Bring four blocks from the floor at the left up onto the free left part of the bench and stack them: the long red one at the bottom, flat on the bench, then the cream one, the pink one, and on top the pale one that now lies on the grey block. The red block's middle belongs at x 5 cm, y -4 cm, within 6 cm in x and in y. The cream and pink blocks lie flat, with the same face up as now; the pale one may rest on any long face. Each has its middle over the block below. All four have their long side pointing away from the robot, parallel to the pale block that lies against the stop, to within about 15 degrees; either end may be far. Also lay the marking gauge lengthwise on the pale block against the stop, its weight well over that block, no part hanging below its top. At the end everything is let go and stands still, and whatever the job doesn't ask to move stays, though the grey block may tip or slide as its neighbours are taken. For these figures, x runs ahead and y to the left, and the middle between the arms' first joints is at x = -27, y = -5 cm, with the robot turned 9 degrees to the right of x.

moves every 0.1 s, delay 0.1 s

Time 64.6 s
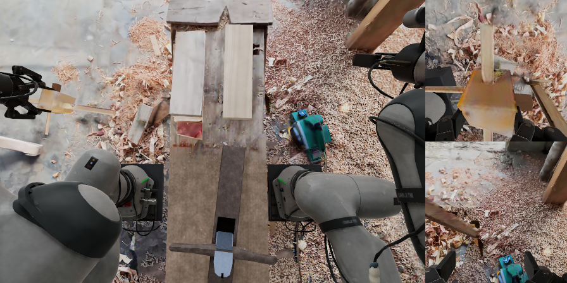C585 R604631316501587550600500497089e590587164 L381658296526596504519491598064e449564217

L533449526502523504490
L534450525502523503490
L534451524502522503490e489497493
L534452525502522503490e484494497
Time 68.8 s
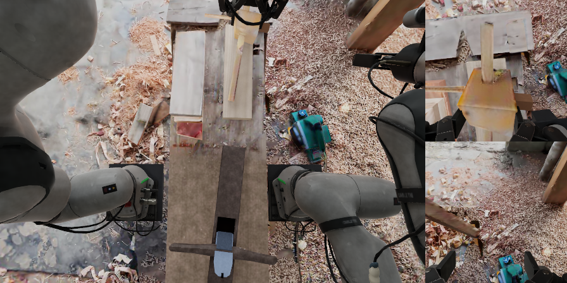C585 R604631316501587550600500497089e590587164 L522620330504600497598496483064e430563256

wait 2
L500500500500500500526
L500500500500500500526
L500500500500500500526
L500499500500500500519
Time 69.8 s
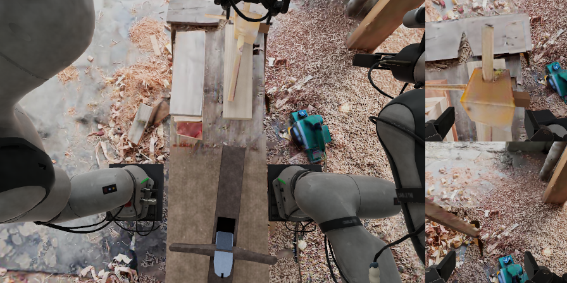C585 R604631316501587550600500497089e590587164 L522617331504600498598496483090e431563256

L494459501
L489457503
L481462505
L476468505
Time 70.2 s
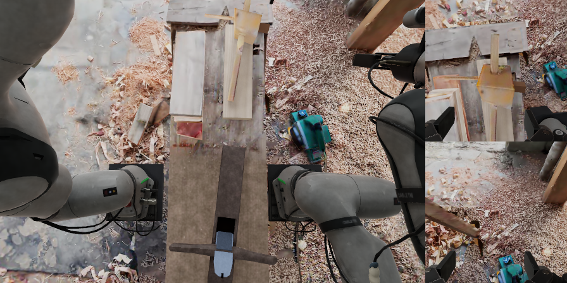C585 R604631316501587550600500497089e590587164 L519601331504600498599496483090e432565259

L477479505
L481483503
L488490501
L492493500
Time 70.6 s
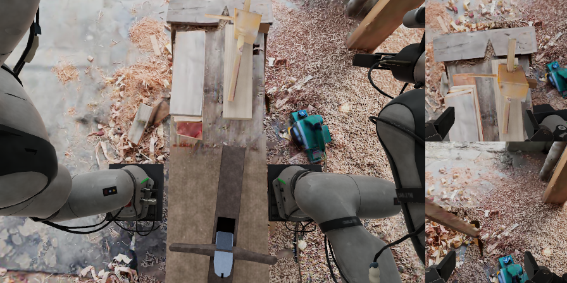C585 R604631316501587550600500497089e590587164 L510592333504600497599496484090e431565260

L496497500
L498498499
hold
hold
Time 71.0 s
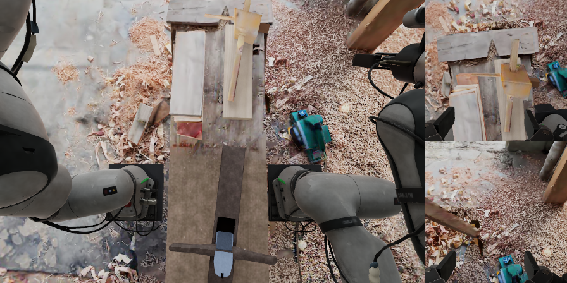C585 R604631316501587550600500497089e590587164 L509590334504600497599496483090e431565260

hold
hold
hold
hold
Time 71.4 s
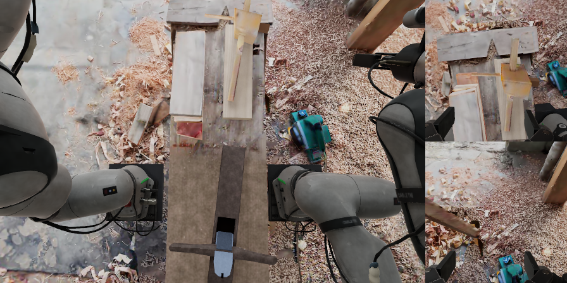C585 R604631316501587550600500497089e590587164 L509590334504600497598496483090e431565260

hold
hold
hold
hold
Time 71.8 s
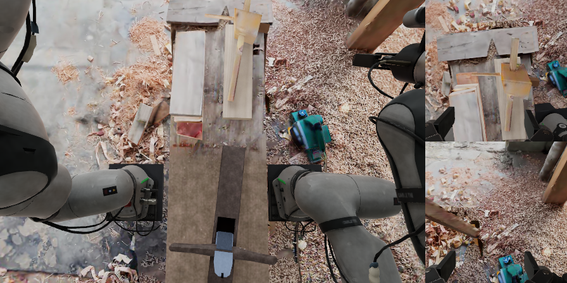C585 R604631316501587550600500497089e590587164 L509590333504600497598496483090e431565260

hold
hold
hold
hold
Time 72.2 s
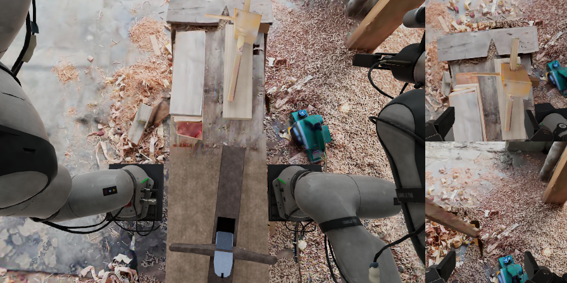C585 R604631316501587550600500497089e590587164 L509590333504600497598496483090e431565260

done
